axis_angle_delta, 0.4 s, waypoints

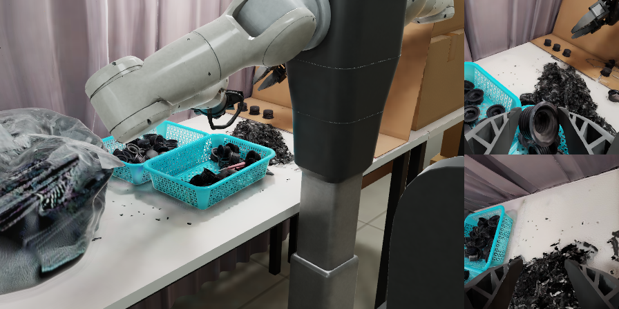R 431 -273 148, 43 62 -66, 20 -78 -60, 48. L 326 10 162, 49 -70 -52, -74 -65 17, 39. Camera -642 973 626, 63 -67 -39, -72 -69 1

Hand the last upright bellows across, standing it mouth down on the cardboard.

right position: -1.6 7.1 4.9; rotation: 0.99 0.10 0.05 23.7; gripper: 4.9
left position: 3.1 -2.1 4.3; rotation: -0.76 -0.52 -0.39 24.5; gripper: 0.0
